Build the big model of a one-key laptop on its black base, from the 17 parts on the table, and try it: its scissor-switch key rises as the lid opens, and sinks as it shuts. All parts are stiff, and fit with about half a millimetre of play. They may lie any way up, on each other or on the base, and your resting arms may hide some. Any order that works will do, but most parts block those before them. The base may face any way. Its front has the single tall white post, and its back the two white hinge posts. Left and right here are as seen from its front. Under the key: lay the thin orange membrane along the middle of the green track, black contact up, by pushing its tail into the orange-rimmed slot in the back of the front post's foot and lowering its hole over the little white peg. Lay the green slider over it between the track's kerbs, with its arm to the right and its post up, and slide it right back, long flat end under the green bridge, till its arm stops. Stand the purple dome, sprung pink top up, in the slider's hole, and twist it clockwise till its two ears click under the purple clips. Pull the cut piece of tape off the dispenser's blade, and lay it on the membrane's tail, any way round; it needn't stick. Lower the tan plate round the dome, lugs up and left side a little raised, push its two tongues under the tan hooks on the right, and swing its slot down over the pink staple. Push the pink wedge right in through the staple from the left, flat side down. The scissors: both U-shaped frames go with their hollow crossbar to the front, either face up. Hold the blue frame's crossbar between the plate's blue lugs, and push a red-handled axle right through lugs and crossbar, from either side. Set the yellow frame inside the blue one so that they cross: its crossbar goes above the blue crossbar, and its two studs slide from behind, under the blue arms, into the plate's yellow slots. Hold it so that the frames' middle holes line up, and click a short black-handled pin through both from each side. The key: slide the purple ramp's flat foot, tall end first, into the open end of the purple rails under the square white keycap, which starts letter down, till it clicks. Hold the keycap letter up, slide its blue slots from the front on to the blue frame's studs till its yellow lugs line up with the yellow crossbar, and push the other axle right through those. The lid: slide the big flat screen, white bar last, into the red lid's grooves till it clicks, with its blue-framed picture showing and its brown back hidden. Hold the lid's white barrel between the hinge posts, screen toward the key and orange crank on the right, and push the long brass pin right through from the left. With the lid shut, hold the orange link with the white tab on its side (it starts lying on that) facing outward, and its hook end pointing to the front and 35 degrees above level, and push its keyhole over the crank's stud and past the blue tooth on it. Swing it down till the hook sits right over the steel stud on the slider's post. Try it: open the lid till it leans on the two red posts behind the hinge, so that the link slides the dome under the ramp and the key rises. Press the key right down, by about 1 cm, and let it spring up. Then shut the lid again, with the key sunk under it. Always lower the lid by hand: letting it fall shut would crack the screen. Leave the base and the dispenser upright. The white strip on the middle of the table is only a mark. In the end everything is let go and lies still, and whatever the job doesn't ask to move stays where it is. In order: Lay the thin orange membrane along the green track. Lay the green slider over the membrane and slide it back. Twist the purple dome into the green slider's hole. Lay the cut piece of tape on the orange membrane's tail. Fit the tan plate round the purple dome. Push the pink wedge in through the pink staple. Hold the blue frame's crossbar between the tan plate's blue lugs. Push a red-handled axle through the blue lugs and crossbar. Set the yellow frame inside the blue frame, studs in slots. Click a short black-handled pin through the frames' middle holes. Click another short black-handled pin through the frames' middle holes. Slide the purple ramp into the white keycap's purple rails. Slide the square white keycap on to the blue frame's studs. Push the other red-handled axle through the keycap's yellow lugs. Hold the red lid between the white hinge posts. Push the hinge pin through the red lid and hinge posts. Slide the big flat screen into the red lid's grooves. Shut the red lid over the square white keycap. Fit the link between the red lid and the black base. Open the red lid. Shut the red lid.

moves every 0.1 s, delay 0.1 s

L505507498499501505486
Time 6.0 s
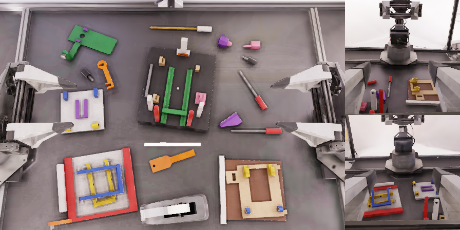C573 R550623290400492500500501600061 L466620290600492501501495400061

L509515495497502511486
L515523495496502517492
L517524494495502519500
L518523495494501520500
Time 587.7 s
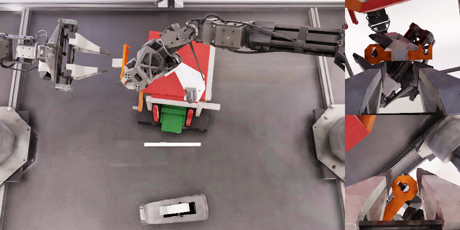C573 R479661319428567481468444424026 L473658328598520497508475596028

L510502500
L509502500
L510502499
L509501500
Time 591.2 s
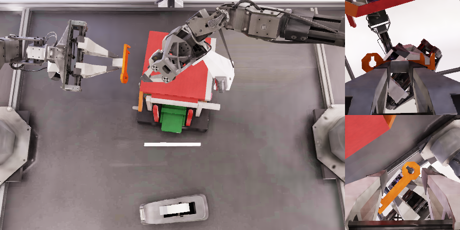C573 R496653321434573483469453417037 L476659328598520496509473596017

R542507511510494491500 L495518490509497507490
R540507509510494491500 L498520486509497508490
R540510509510494490500 L499522483509498508490
R541512510511494490500 L498522485509497508490
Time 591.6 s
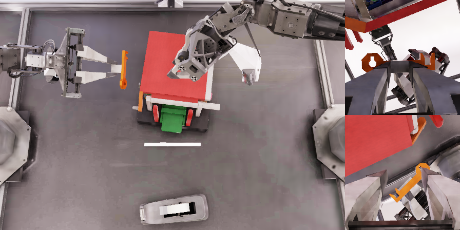C573 R510653323442580488471466410037 L475664325596527503508462592017

R540514509510494490500 L497522486509497508490
R541516511510494490500 L497521486509497508490
R541519510510493490500 L496522486509497509490
R541519510510493490500 L496523486508496509490
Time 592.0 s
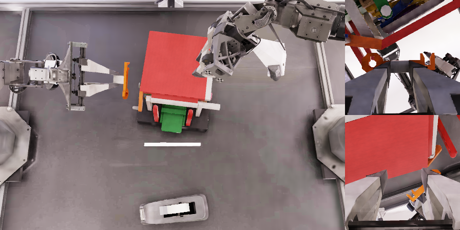C573 R523656325451587495476480405037 L476670321594534510509451587017

R537519509509494490500 L496521488507497508490
R532518508508495491500 L496519490505497507490
R527516507507496493500 L495516492504498505490
R522515506506497493500 L495515493503498505490
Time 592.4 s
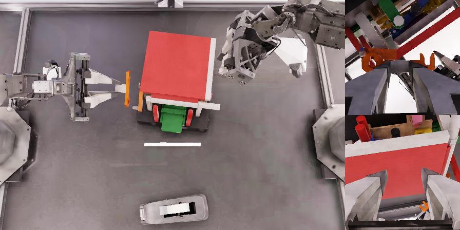C573 R535659326458591501480492402037 L476673318591538516509444582017

R518514507504497494500 L494514493502499505490
R512513505502498495500 L495513494501500504490
R511511505502498496500 L495511495500501504490
R511512505502498496500 L495509497
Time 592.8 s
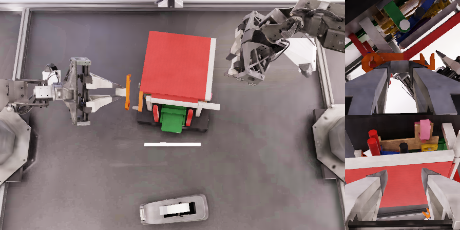C573 R539661327460592503482496402037 L476675317590539518509442581017

R511511505502498496500 L495507498
R510512505502499496500 L496506498500500502490
R511512505503498495500 L496506499
R507510504502498496500 L496505499
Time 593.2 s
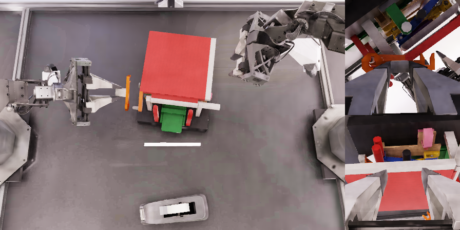C573 R542662328462592505483499401037 L476675317590540518509443581017

R503509502500499497500 L496505498
R502509502500499497500 L496505498
R502508502 L496505497
R502509502500499497500 L496505497
R502509502499499497500 L496506497
R502509503500499497500 L496506497
R502509503 L496507498
R502509503 L496506498
R502509502 L496506498
R502509503500500497500 L496506497
R502509502499499497500 L497506497
R502509502 L496506497
R502509503 L496506497
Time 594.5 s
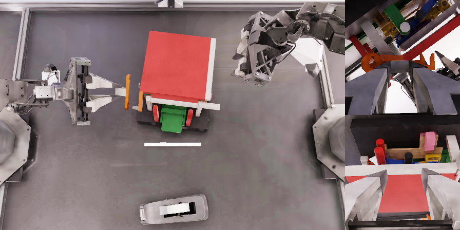C573 R542662328462592506484500401037 L476675318590540518509443581017

R502509503 L496506498
R502509503 L496506498
R502509503 L499507496
R502509503 L502508495501502502490
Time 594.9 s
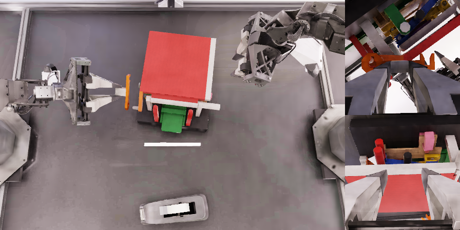C573 R542662328462592506484500401037 L476675318590540519509442581017

R502509503500500497500 L503508495501502503490
R501508502 L504505497501502502490
R501505502 L505504498
R501505501 L504503499
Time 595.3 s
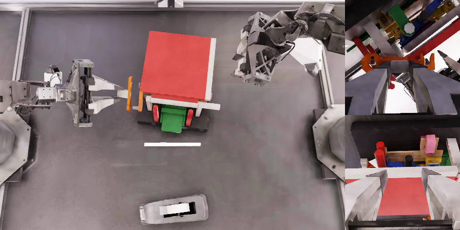C573 R542663328463593506485500401037 L477677317589541518510442581017

R501504501 L504503498
R501505500 L504504498
R500504501 L502504498
R501504501 L501503499
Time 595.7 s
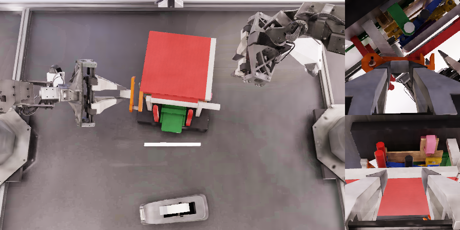C573 R542663328464593506485500401037 L479677317589541518510443581017

R501504500 L499503499
R500504501 L499501499501500500490
R500504501
R500504501
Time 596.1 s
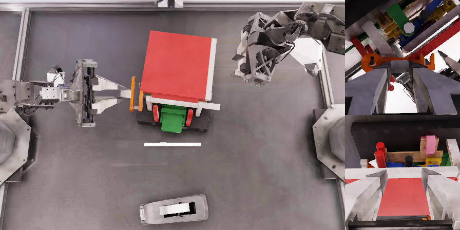C573 R542663328464593505485500401037 L479676317589541518510442581017

R500503501 L499502499
R500504501 L499502498
R500504501 L498502499
R500503501 L499501499
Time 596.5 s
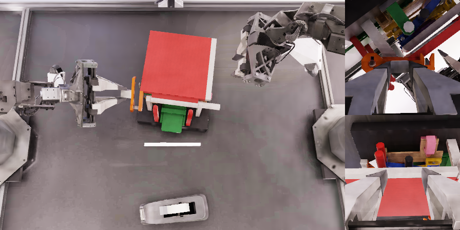C573 R542663328464593505485500401037 L479676317590541518510442581017

R500504500 L499502499
R500504501 L498502499
R500504500 L499502499
R501504500 L498502499
R500503501 L499501499
R500503501 L499502498
R500504500 L498503498
R500504501 L498502499
R501504501 L501502497499501502490
R500503501 L503502496499502503490
R501504501 L505503496500501503490
R500503501 L505504497500501503490
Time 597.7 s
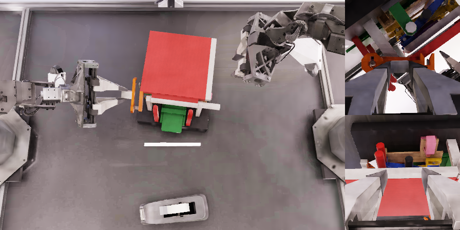C573 R542663328464593505485500401037 L480677316589543518511443581017

R501504500 L505504498
R500503501 L505503498
R500503501 L505504498
R500504501 L506503498
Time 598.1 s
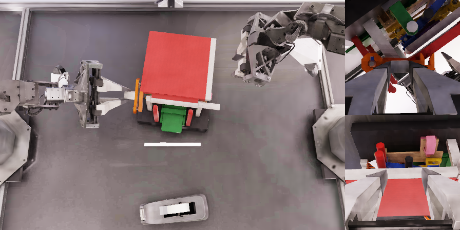C573 R542663328464593505485500401037 L482677316588543517512443581017

R500504501 L504504498
R500504501 L501503499
R501503500 L500501499
R500503501 L498501500501500501490
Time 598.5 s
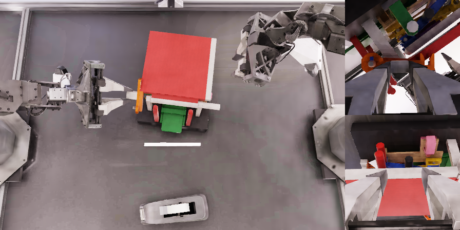C573 R542663328464593505485500401037 L482677316588544518512443582017

R500503500
R500503500 L499502499
R500502500 L499501499
R501503500
R500502501 L499501499
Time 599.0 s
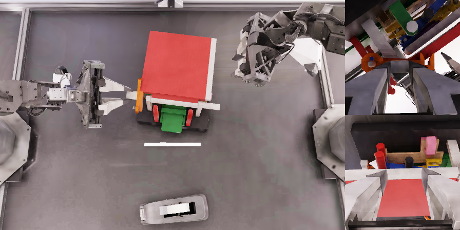C573 R542664328464593506485500401037 L482677316588544518512443581017

R501503500 L499502499
R501503500 L499501499
R501502500 L499501499
R500502500
R500502500 L499502499
R500503500
R501502500 L499502499
R501503500
R501503500 L500502501495501499490
L502502502490501499490
R500502500 L501504503486501500490
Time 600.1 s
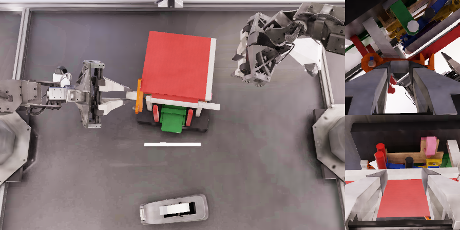C573 R542664328464593506485500401037 L482677316589544515511448585017

R500502500 L501506503485501502490
L501506503484501503490
L501505503484502503490
R500503500 L501505502486502503490
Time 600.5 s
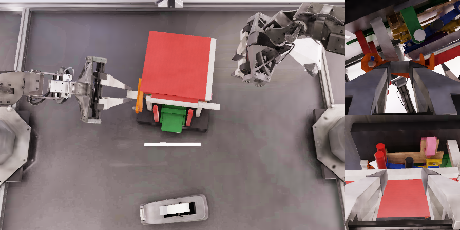C573 R542664328464593506485500401037 L482679317587548505512468594017

L501505502488502502490
R501502500 L500504501493501501490
L501501501497501500490
L501501499
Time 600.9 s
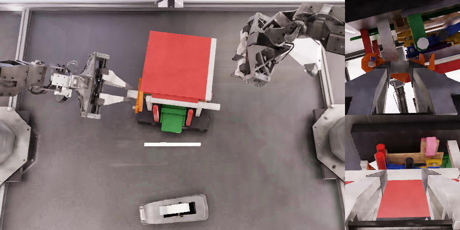C573 R542664328464593505485500401037 L482680317587550499514477596018

L500501499
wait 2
L499502499
L499501498
hold
L498502498499499501490
L497504497498497502490
L498504499496497503490
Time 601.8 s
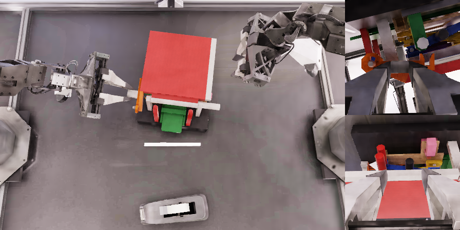C573 R543664328464593506484500401037 L482680317587550500513478597018

L499503502495498502490
L499504503493499502490
L499505503491500502490
L499505502490500502490
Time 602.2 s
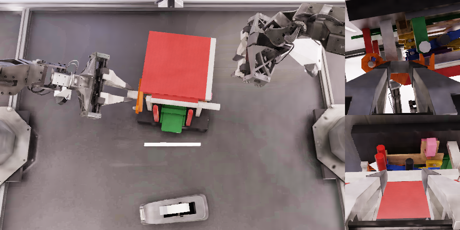C573 R543664328464593505484500401037 L482680317586551497512487598018

L499505502490500502490
L499505502490500502490
L499506502489500502490
L499505503489500502490
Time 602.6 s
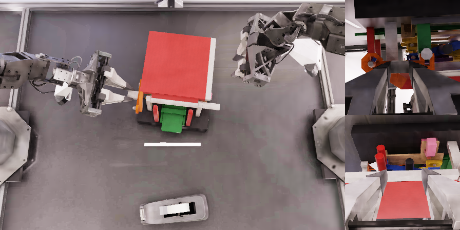C573 R543664328464593505484500401037 L482681317585552490512500599018

L499505502489500502490
L499505501490500502490
L499505501490500502490
L499504502494500502490
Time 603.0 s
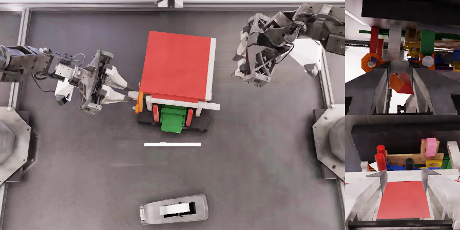C573 R543664328465593505484500401037 L482682317584551482512513598018

L499503502
L499503500
L499503499
L499503499
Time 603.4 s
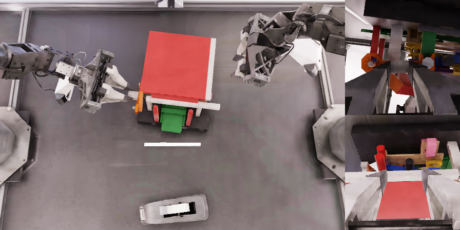C573 R543664328465593505484500401037 L482682317584551481513514598018

L498504500
L499503500
L498503500
L498504500
L499503500
L499503500
L498504500
L498503501
L499503500
L499503500
L499503500
L499503500
L498503500
L499503500
L498503501499498501515
L498504500499498501515
L498503500499499501512
L497504499
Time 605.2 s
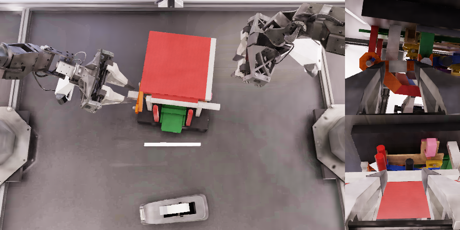C573 R543664328465593505484500401037 L482683318584551482512515598031

L490498501
L482493501
L480487509494497499500
L481486516490495498500
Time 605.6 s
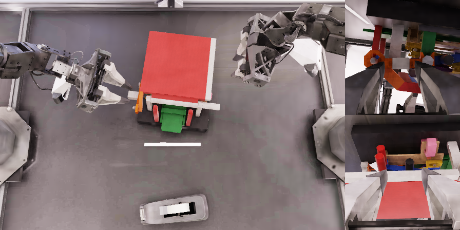C573 R543664328465593505484500401037 L479680318584551481512517598031

L488491518485494498500
L495495519481493497500
L501496519479493497500
L503496521479493497500
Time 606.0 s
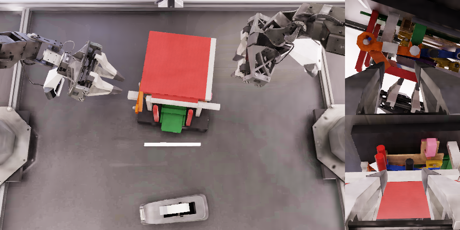C573 R543664328465593505484500401037 L477678323587544476506538592031

L503496522479493496500
L503495523479492496500
L503494523479491496500
L504494523479492496500
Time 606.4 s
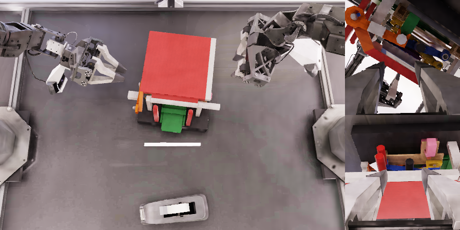C573 R543664328465593505484500401037 L478677330590534473501560580031

L504495524478492496500
L505495524479492496500
L505496523479492496500
L506496523479492496500
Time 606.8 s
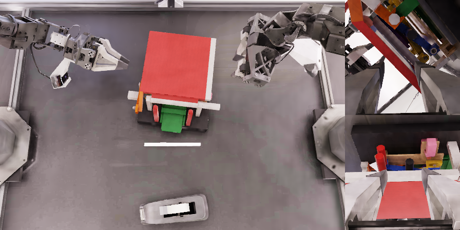C573 R543664328465593505484500401037 L480676337593524473497579561031

L506497522478492496500
L507496523478491496500
L507495523479491496500
L507496523479492496500
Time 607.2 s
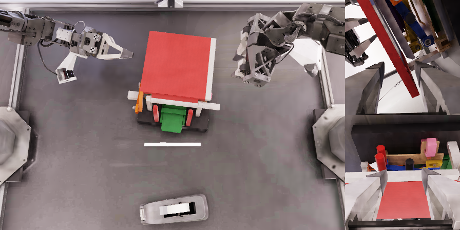C573 R543664328465593505484500401037 L483676343596514476496592538031

L508496521479492496500
L509496520478493496500
L512496519479493496500
L514496518481493496500
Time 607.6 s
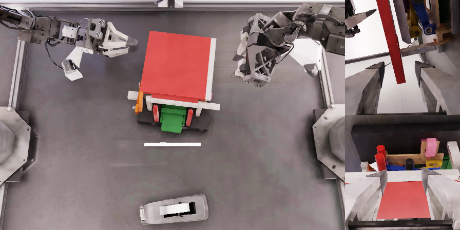C573 R543664328465593505484500401037 L486676350598505483497599512031

L510496512488495497500
L511496505494498498500
L512496502497499499500
L512496502
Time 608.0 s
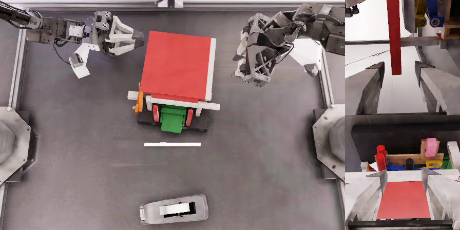C573 R543664328465593505484500401037 L490676353599501486499600501031

L509497500
L507497500
L508497501
L509496501
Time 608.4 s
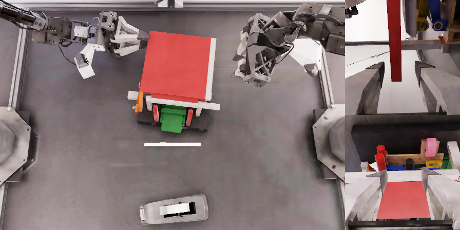C573 R543664328465593505484500401037 L493676352599501486499600501031

L509497500
L505496501
L502496502
L499496503
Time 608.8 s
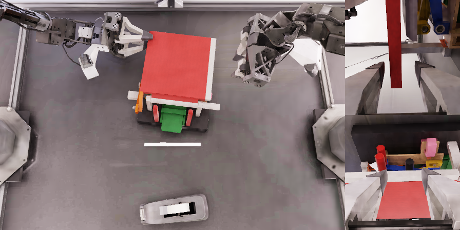C573 R543664328465593505484500401037 L495676352599502486499600501031

L500496502
L500496502
L500496502
L500497502
L500496502
L500496502
L500496502
L500496502
L500496501
L500496502
L500496502
L500497502
L500497501
L500496502500499499479
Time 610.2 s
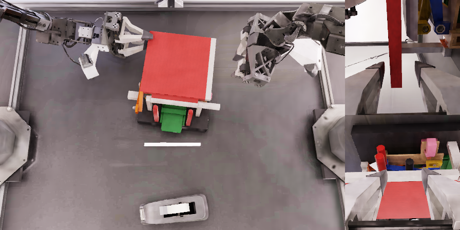C573 R543664328465593505484500401037 L495676352599501486499600500031

L499497502500499499479
L500491500504500499488
L501487497508501499500
L501478495515501499500
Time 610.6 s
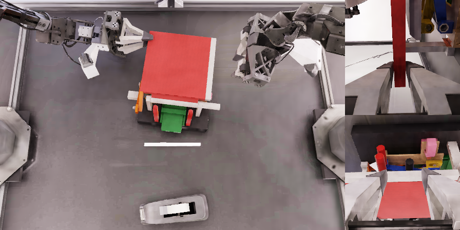C573 R543664328465593505484500401037 L495674352599501486500600503012

L500471493520500498500
L498469490522500497500
L498469488522500496500
L498470486522500497500
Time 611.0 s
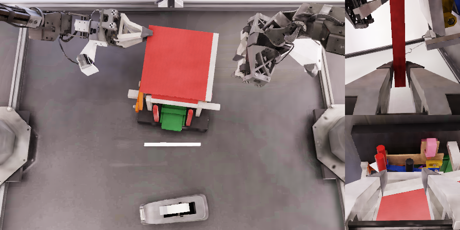C573 R543664328465593505484500401037 L495665350599501486503596528012

L498470484522500497500
L498471482522500497500
L498473480522500496500
L498474478523500496500
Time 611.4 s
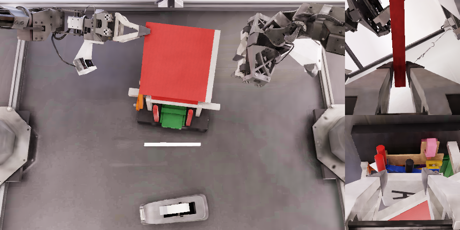C573 R543664328465593505484500401037 L494655345599501487506585553012

L497476477522501497500
L497478475521501497500
L497480474522501497500
L496483473522500497500
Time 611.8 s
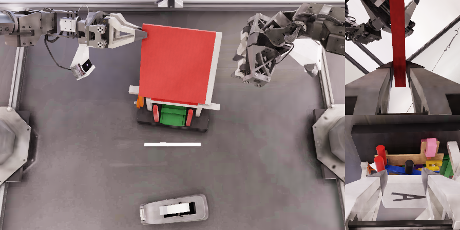C573 R543664328465593505484500401037 L493647338599501487509567574012

L496485472521500497500
L496487469521501497500
L496490470522500497500
L497492469522500497500
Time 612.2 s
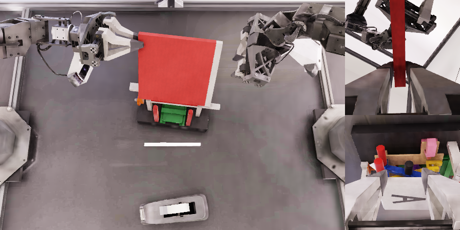C573 R543664328465593505484500401037 L492642329599500487512544589012

L496495469521500498500
L496497469521500498500
L496499469521501498500
L496502468521501498500
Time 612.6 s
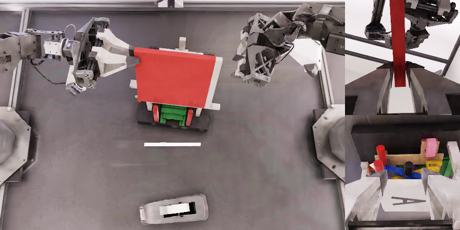C573 R543664328465593505484500401037 L490639319599500487513517598012

L496504469520500498500
L497504479513500499500
L497507483511500500500
L497508483512500500500
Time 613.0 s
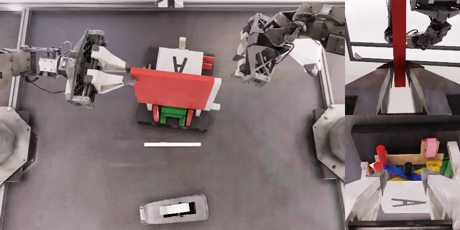C573 R543664328465593505484500401037 L489639311599500487513497599012

L497508484512500499500
L498508485510501500500
L498507489508500500500
L498509489508500501500
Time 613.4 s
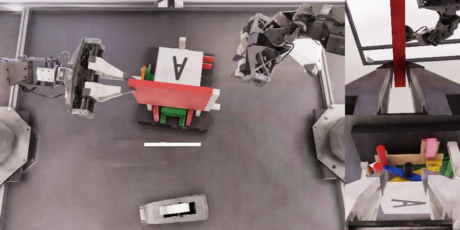C573 R543664328465593505484500401037 L489640306599499487513484598012

L499508493505500501500
L499508494505500501500
L498508493506500500500
L498508492507500500500
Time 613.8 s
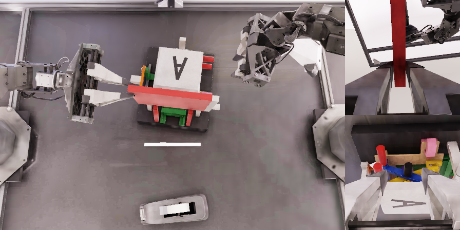C573 R543664328465593505484500401037 L488640303599499487512477597012

L499507495504500501500
L500506499
L499506500
L500506500
